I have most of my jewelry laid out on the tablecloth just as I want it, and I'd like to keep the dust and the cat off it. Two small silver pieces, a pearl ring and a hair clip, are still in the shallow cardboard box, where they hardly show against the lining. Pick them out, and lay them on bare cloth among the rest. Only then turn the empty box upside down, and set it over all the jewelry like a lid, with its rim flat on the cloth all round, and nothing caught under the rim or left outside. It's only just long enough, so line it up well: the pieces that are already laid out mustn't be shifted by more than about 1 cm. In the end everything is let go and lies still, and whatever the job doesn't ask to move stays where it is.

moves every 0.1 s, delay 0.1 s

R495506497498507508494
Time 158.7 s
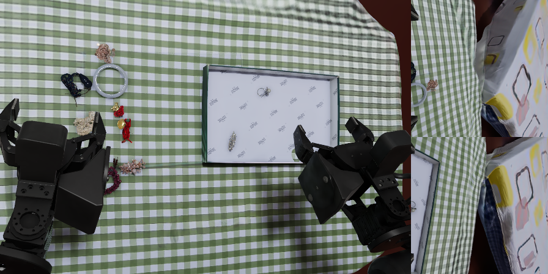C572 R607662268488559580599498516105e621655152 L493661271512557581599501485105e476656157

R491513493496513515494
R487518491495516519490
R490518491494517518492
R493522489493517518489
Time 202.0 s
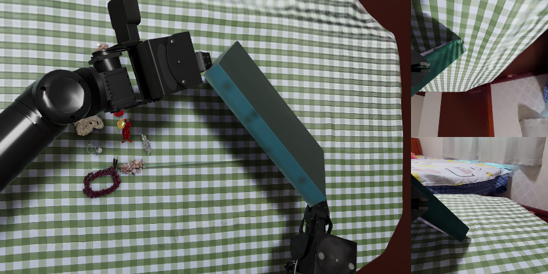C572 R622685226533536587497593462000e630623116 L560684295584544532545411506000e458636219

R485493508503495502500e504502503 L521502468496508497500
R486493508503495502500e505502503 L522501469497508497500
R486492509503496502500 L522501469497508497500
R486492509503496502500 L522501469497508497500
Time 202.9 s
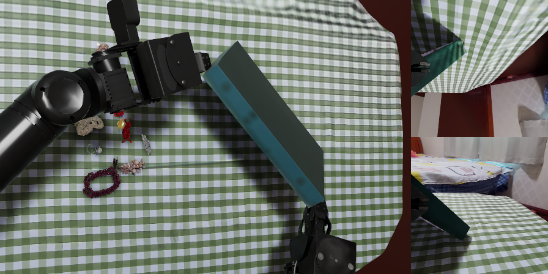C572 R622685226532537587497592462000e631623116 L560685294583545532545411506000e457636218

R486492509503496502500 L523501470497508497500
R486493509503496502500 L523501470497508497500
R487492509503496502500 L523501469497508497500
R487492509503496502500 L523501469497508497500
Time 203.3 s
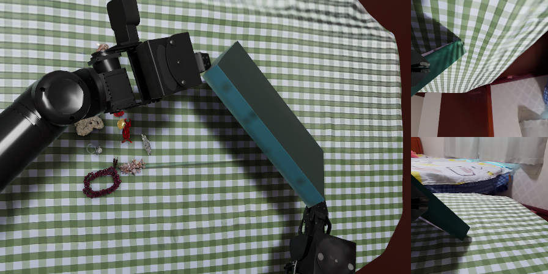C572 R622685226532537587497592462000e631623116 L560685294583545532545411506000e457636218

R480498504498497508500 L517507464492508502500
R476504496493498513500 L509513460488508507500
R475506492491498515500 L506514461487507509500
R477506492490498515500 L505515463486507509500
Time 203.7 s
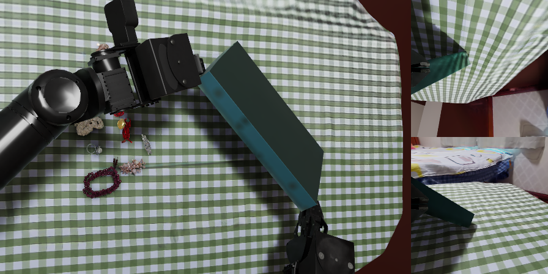C572 R619688223529548583487588454000e631622115 L557688292579555528553417514000e456635218

R479507494490499515500 L505515466486506509500
R480508495490499515500 L504516469487505509500
R483508496490498515500 L505517472488505509500
R486508498490499514500 L506517474488504509500
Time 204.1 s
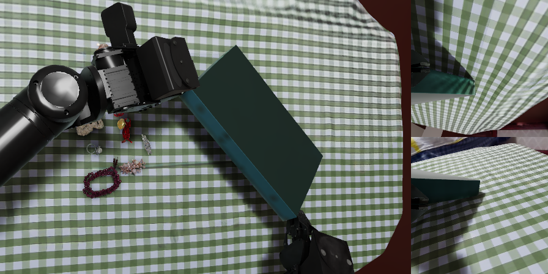C572 R614695217519568571469572438000e633619115 L552695286568572517567431527000e456634220

R488509500490499513500 L506518476487503509500
R488510501490499513500 L506519478487503510500
R490509504490499513500 L507519481488503510500
R491509506491500513500 L507518483489503509500
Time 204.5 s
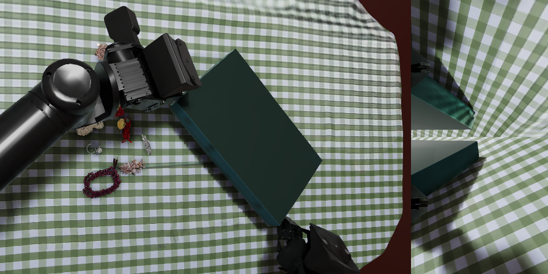C572 R610703212505584554456551426000e637620116 L549702281553584505578449537000e460634223

R495502510497499508500 L508511486492503504500
R495501511498499506500 L509510487493503504500e515506503
R493504507495499508500e498508504 L507512486492503505500e518507503
R495504507496499508500e497507504 L509511487493502504500
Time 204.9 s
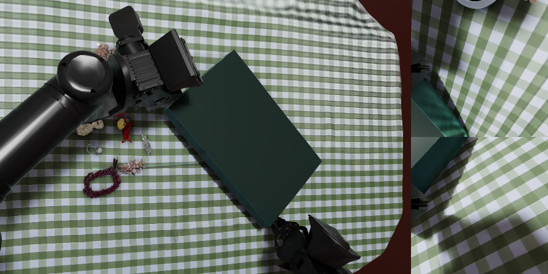C572 R609708211495590543450535421000e638622119 L547708280543590496583463542000e466635226

R496501508499499505500 L509508489494502502500
R496500508501499503500 L510506489496502500500
R494501507 L509506490497502499500
R495501506501499502500 L509507489498503499500
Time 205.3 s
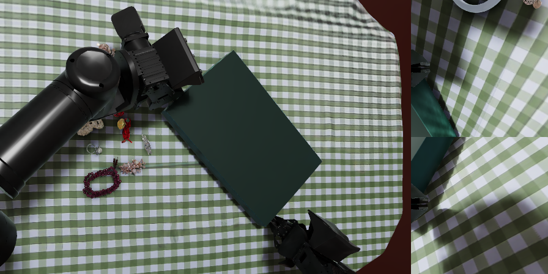C572 R609710210490592539449528419000e638624120 L547711279538592491584469544000e470636227

R495501506 L509506490498503499500
R494501507501499502500 L509506490498502499500
R494501506 L509505491498502499500
R495498507 L509503491498502499500
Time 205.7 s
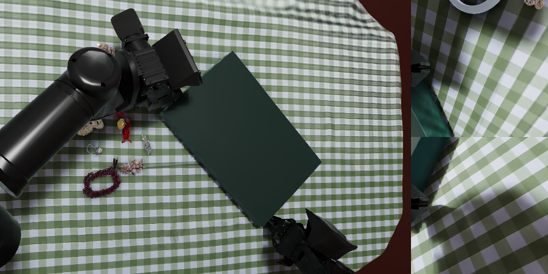C572 R609713210489592537448527419000e638625120 L546713279537592490585470544000e471636227

R495496507 L509501491498503499500
R495496507502500502500 L509500491499503499500
R495496507 L509500491499502498500
R495495507503499501500 L509500491499502498500
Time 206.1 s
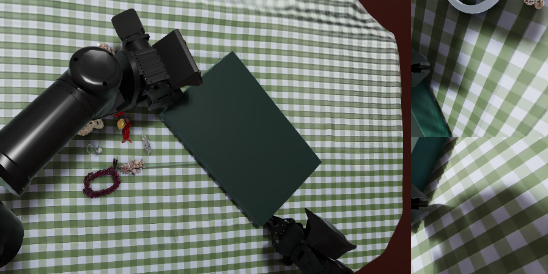C572 R609713210488592537448526419000e638625120 L547714279537592490585471544000e471636228

R494495507503499501500 L509501491499502498500
R494496506 L509500491499502498500
R494496505 L509500491498502498500
R493496505 L509500491498502498500
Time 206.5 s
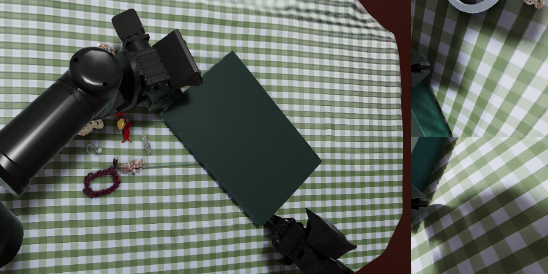C572 R609713210489592538448527419000e638625120 L547714279537592490585471544000e471636228

R494495506 L509500491499502498500
R494495506 L509500491499502498500
R494495506 L509500491499502498500
R498497502 L506500494498502498500
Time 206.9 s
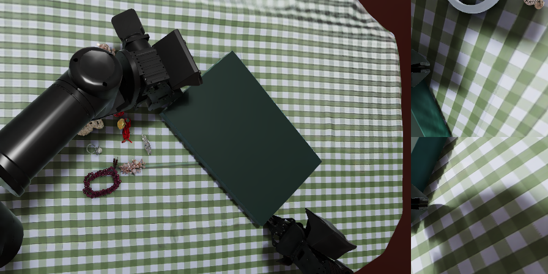C572 R609713210489592538448527419000e638624120 L546714279537592490585471544000e471636228

R502499497 L502501498498502498500
R506493493501497501500 L499498503
R510487489500495500500 L495496507
R509471493500486499500 L493485508504504501500
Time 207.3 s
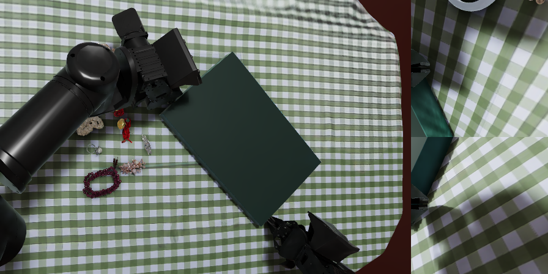C572 R610711209486591539450527418000e641620119 L546714279538592487585470543000e472635229

R504458497500478499500 L495476506508508502500
R503464517501474499500 L501467500511513502500
R504477531500472498500e536500532 L504463494513516502500
R507488549502472497500e533518545 L510474479514517502500
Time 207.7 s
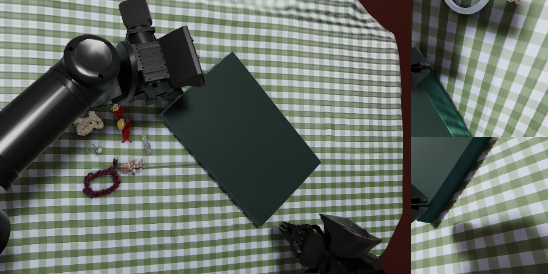C572 R610699210474592531478525406000e655611125 L545703280534594493591469527000e467632229

R509495559503473498500 L515488467513517503500
R510498564503473498500 L518498456512517503500e492513483
R510498565504473498500 L519500456512516502500e495515482
R509498564504473498500e521510572 L519499455512516502500
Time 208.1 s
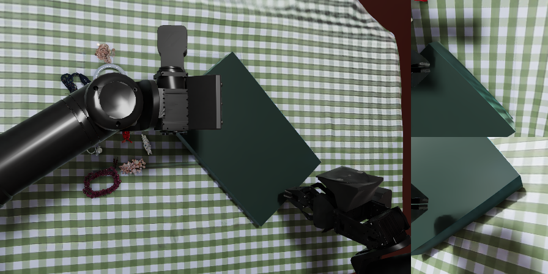C572 R612697230464592519517526405000e668617148 L550699268530595505595470498000e463633225

R509498562502473498500e512510571 L519499456513516502500
R508498563502473498500 L519500455512516502500
R508497565503474498500 L518500455511516503500
R506497565503474499500 L518500456512516503500
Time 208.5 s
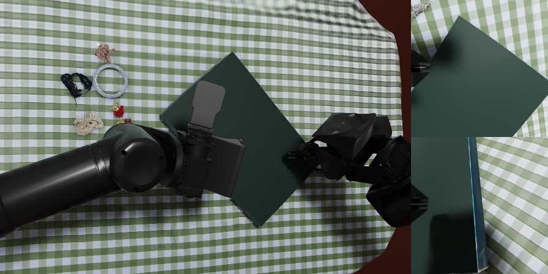C572 R616698254461592501558525423000e671623180 L558698249528594518592478468000e462638220

R504496566503474500500 L519500456512516502500
R503502554502478500500 L513506466509514502500
R502507542502481500500 L509512478507511502500
R501505522501490499500 L503509491504506501500
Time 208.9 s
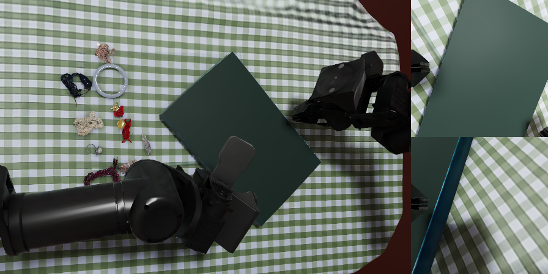C572 R617700272463592491579527445000e663630201 L564700237530592526585487450000e464641217

R500499510e497494513 L501504494
R501499502e503495503 L500500500
hold
hold
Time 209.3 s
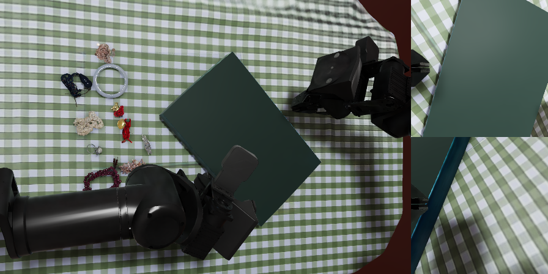C572 R617700276464593490582526449000e659629209 L564701236530591527583488446000e465642217

hold
R500512502 L500511501
R500522505 L501521502
R499516503 L500517501
R499513501 L501514500
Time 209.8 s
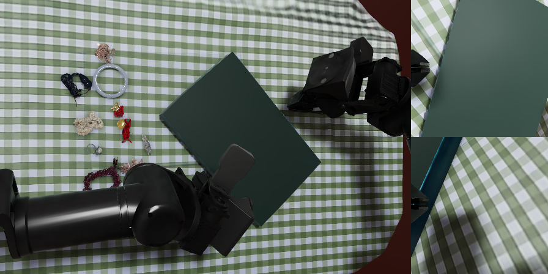C572 R618705277464593490582526450000e657631211 L564705236531591527583488446000e465642216

R500515501 L502514501
R499516499 L500515500
R499510500 L500510500
R497506498 L503506502
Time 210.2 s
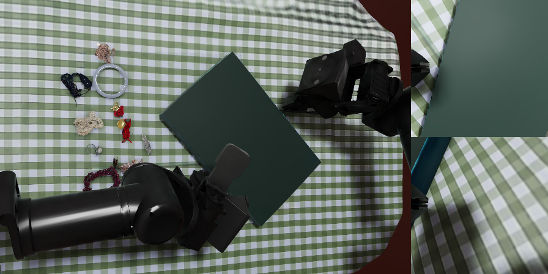C572 R617711277464593490582526449000e654632212 L565711236530591527583488446000e466643216

R495503496 L505503504
R494503494 L505502505
R495502494 L504501505
R496501495 L505501505
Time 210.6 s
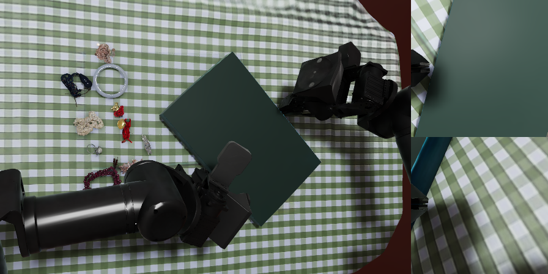C572 R616712276464593490582526450000e654633212 L566712238530591527583488446000e468644216

R496500495 L505500505
R495500495 L505499506
R494501495 L504498506
R493501495 L503498506
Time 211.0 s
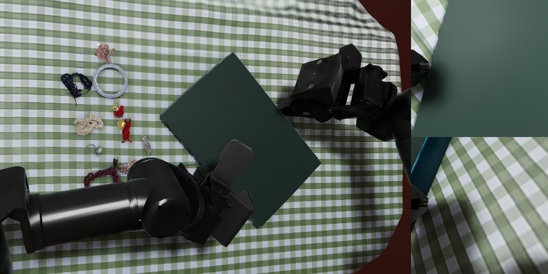C572 R616712275465593490582525449000e655633210 L567713238530592526583488446000e469644217

R493501496 L503497506
R493501496499498502500 L503497506
R493501496499498502500 L503497506
R493501496 L503497506
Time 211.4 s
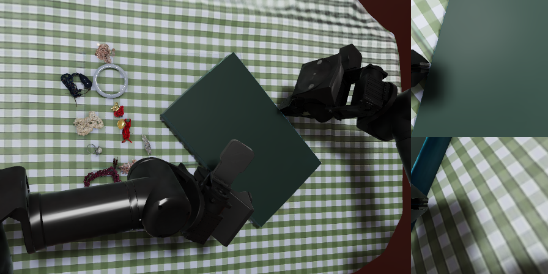C572 R616712275465593490582526449000e655633210 L567713238530592526583488446000e470644217

R493501496 L503497506
R493501496 L503497506
R493488496 L503483506
R492476496 L503469506
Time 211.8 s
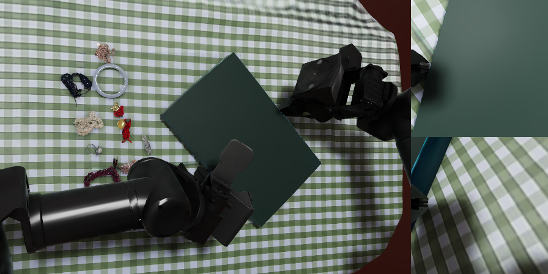C572 R616711275465593490582525449000e655633210 L567712238529592525583489446000e469643217

R484469497500500502500 L495460511502500498500
R475468496500501502500 L484461514502501498500
R467481494500502502500 L474475516503502498500
R464494494500502502500e502500497 L472487517503503498500
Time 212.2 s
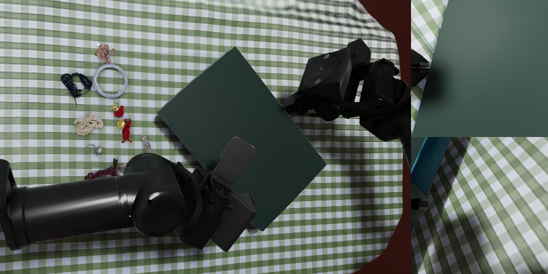C572 R611700275464593491580525446000e658631207 L562700239530592524582488444000e463639219

R462500492499502502500e499501500 L470494516502503498500
R462500492499502502500 L471494517502503498500e474487491
R460499493499502503500 L470494518503503499500e475487490
R460501491499502502500 L472494516502503498500
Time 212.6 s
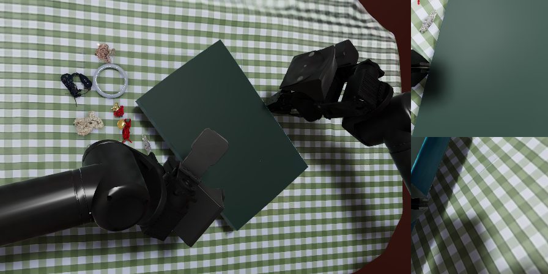C572 R599699275464593493576526441000e658632206 L548700242532592523578488438000e451632217

R459501491499502502500 L471493516502503498500
R458500491499501503500e491506503 L470493517503503498500
R459500491499501503500e492504505 L472493517503503498500
R459498491499501503500 L472493517503503498500
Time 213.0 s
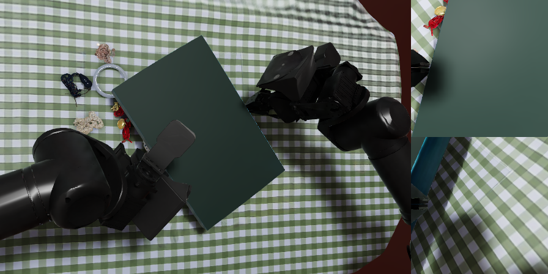C572 R587700275463593495572525436000e654636207 L534700245534592520574487434000e441625212

R457498491500502503500 L472493518503504498500
R457498491500502503500 L472493517503504498500
R457499489499501503500 L473492516502503498500
R456499489498501503500e483508507 L473492516502503498500e487487486
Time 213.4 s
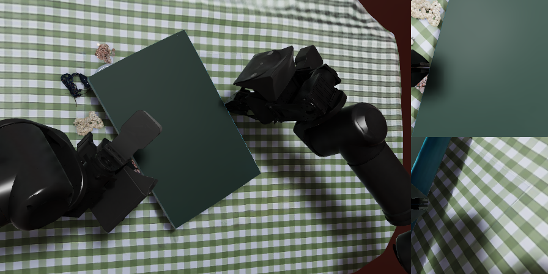C572 R575699275463593498568526431000e649639208 L520700249536592518569487429000e433617208

R457499490499502503500e484506508 L474493517503504498500e488488486
R456497490499501503500 L474493517503503498500
R454497490499501503500 L473493515502504498500
R455497490500501503500 L474493516503504497500
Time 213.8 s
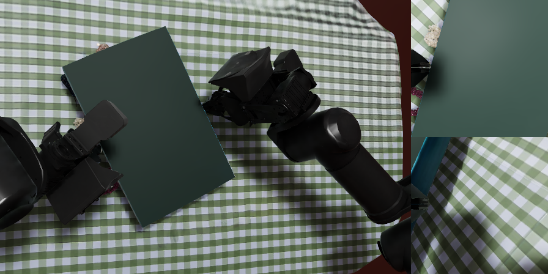C572 R563700274462593500563526427000e642642211 L506700252537592516565487425000e428611202

R456496490500501503500 L475494516503504497500
R458496489499501503500 L478495513502504497500
R462496490499501503500e482503508 L483495512502503497500
R468497491499500503500e486500509 L489494510502503497500
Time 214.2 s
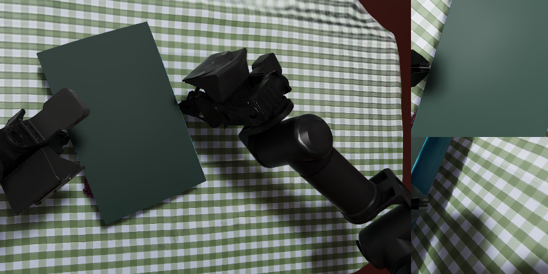C572 R551700274462592503558526423000e634646212 L492700256538591515560488421000e424605197

R473501491499499503500 L495498509501502497500
R477503492499498503500 L499501508501502497500
R480504492 L502501507502502497500
R481503493500498502500 L504500505502502497500
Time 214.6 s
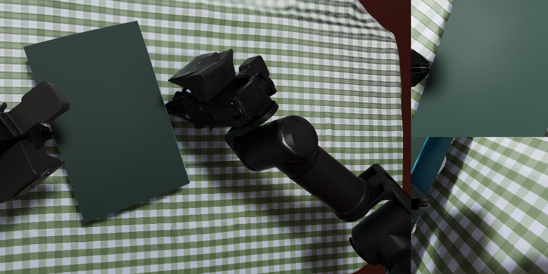C572 R545701273461592503556526421000e630646214 L485701258538591514559488420000e424604196

R482501492 L505500504501502497500
R483500492500499502500e496498506 L507500504501502496500
R484501493e497497506 L507499505501502496500
R485501492500498502500 L508499504501502497500
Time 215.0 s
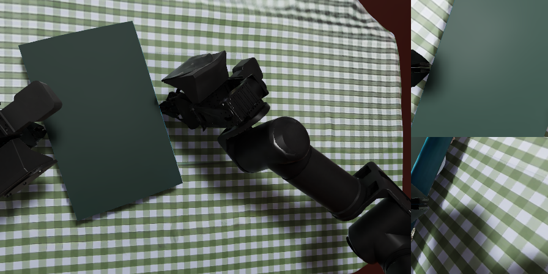C572 R542703273461592504555527421000e629646215 L483703259538591514558488419000e423604195

R485500492499498502500 L508498505502502497500
R486499493499498502500 L509498504501502497500
R487498493500498503500 L511496503501501497500
R488497493500498503500 L512495503501501497500
